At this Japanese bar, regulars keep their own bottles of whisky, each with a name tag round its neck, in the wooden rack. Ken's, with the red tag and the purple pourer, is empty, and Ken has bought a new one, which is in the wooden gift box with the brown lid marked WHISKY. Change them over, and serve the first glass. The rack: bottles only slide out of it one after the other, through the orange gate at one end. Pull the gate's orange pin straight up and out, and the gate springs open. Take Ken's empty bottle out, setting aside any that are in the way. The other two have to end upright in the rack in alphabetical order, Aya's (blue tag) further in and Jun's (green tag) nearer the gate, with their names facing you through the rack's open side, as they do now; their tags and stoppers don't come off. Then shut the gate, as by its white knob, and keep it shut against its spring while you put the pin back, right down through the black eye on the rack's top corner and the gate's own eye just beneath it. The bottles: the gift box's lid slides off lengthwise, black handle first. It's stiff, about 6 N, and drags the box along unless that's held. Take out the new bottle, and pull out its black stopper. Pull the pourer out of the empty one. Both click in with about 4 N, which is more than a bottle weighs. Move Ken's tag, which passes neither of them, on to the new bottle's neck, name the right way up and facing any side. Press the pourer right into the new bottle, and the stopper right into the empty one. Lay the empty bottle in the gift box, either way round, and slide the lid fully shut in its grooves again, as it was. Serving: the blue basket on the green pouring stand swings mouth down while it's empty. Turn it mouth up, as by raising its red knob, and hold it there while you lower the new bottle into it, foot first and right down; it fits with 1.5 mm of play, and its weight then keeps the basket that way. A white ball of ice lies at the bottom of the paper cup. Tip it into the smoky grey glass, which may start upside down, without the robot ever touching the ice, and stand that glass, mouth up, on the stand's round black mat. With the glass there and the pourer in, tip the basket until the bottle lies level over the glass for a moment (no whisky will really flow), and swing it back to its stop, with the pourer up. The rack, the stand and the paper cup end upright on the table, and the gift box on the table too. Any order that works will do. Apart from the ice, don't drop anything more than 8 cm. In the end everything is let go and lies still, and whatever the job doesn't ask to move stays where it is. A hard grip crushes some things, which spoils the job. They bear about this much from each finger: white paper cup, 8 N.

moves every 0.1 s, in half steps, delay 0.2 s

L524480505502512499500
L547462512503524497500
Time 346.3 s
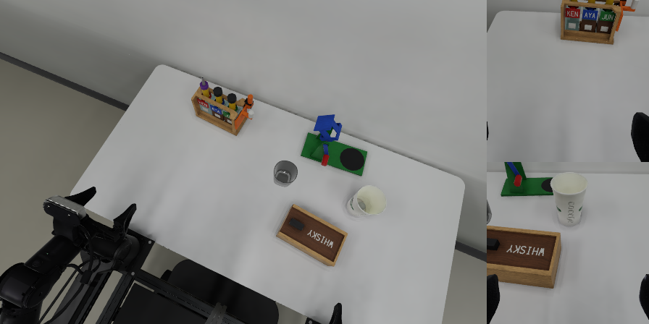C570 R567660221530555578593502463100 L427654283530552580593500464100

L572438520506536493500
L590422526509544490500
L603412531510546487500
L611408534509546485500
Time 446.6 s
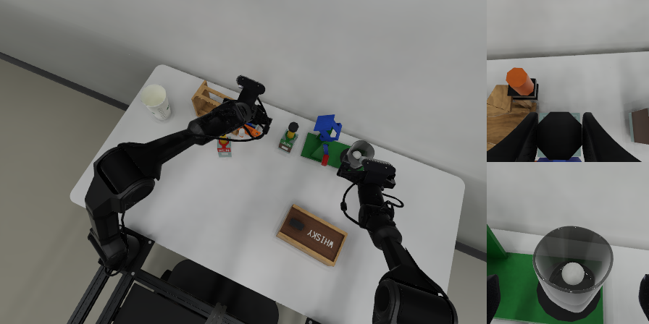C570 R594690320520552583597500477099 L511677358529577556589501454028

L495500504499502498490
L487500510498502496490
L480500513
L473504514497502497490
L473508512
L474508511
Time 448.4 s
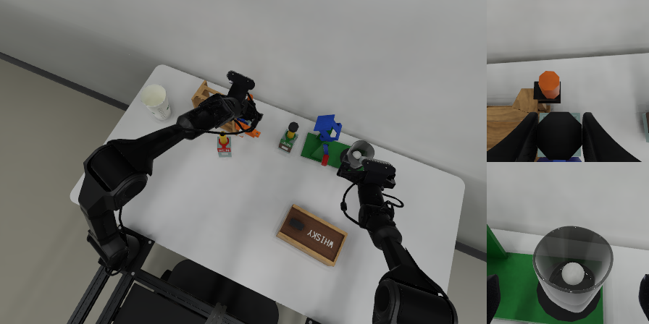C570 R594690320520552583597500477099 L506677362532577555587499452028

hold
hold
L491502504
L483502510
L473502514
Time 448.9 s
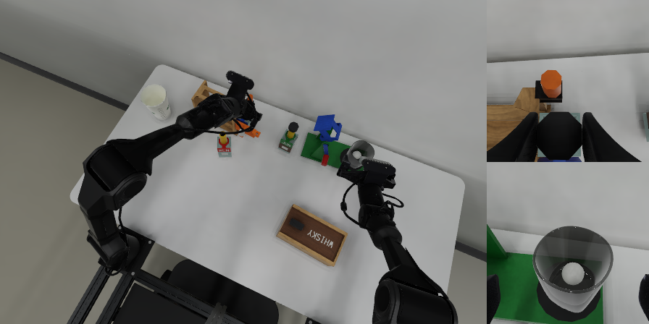C570 R594690320520552583597500477099 L505677362532577555588498452028

L468504516
L461502520
L456502524
L452502526501500502490
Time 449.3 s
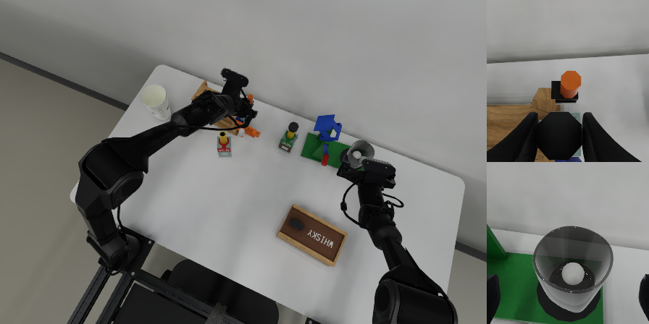C570 R594690320520552583597500477099 L500677365532577555588498452028

L450502526
L452504526
L452502526
L470502516
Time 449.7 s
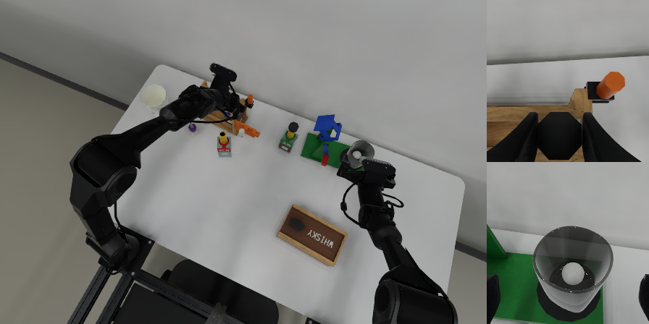C570 R594690320520552583597500477099 L492677369532577555588498452028

L473502514
L473502514
L475502513
L478504510
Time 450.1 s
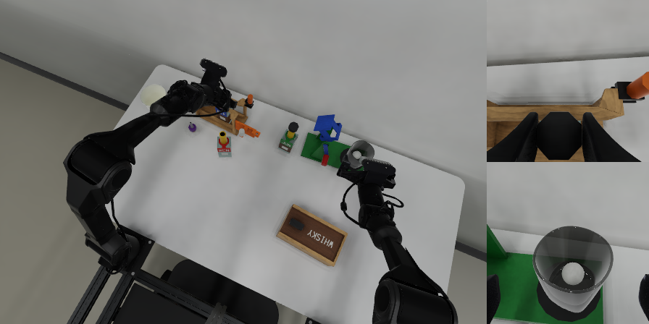C570 R594690320520552583597500477099 L487677372532577555588498452028

L484502507501500502490
L485502506
L484502507
L483502510
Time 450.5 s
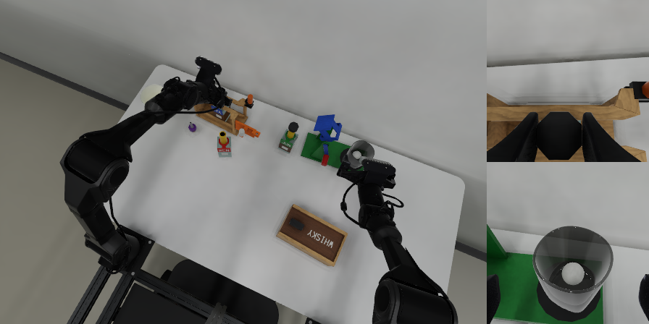C570 R594690320520552583597500477099 L483677374532577555588498452028

L484502509
L487502506
L495502502
hold
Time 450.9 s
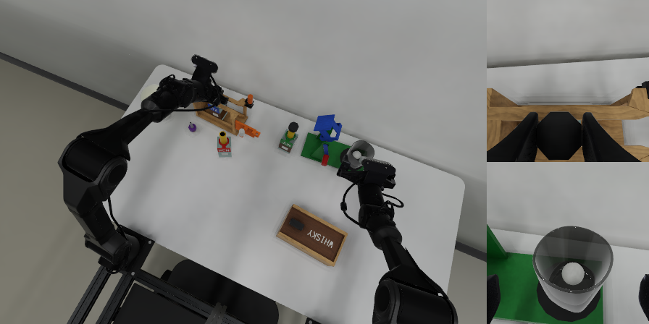C570 R594690320520552583597500477099 L481677375532577555588499452028

hold
hold
L502502499498498501515
L500502500498498501515
L500502500500500500513
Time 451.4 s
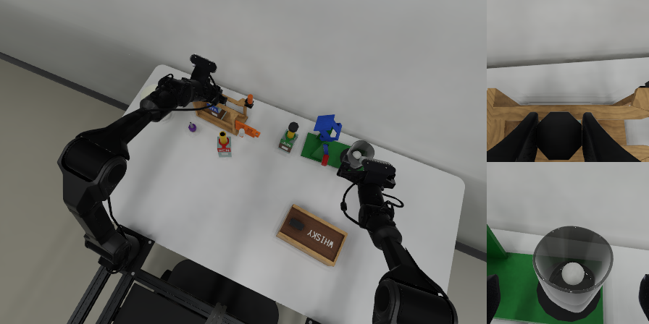C570 R594690320520552583597500477099 L481677375532577555587499452029

L499508498
L499512498
L498512496
L498512496
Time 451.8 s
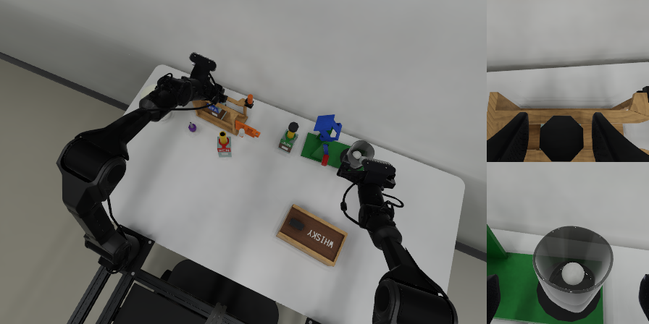C570 R594690320520552583597500477099 L481676376532576557588498452042

L490488483
L484466468
L508456455495502502500
L535458445493504503500
L543474450490504502500
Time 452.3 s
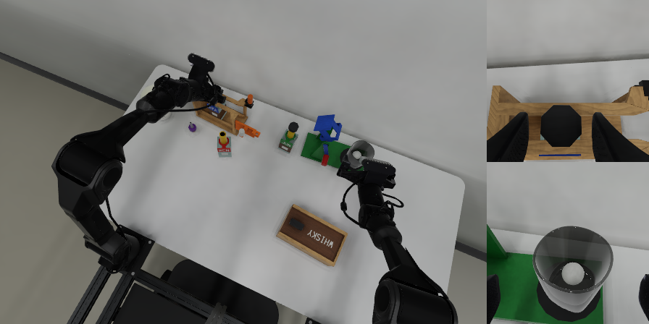C570 R594690320520552583597500477099 L480672372532576556588498452042

L558488452492504501500
L566496457492502501500
L575498458493502503500
L577504457493502503500
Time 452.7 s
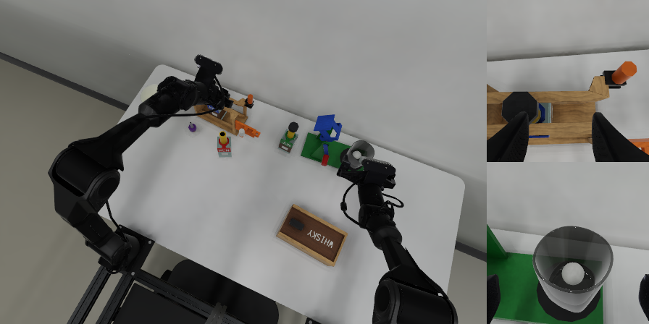C570 R594690320520552583597500477099 L489669365533578552587497450042

L576512453494502505500
L574514454494500505500
L574512454495498504500
L575510456
